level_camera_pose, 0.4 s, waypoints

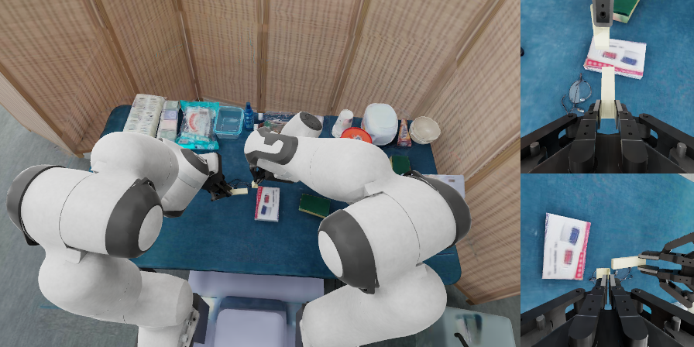R 2 942 515, -41 91 -2, -91 -41 -9, 3. L -107 992 498, 53 85 5, 10 -1 -99, 16. Camera 1104, 1 87 50, 100 -1 0
R500735379459591498409459491003 L473748375553585505510499401016

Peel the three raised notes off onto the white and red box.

R502733377460592497409460490000 L470747374553585505511500401000
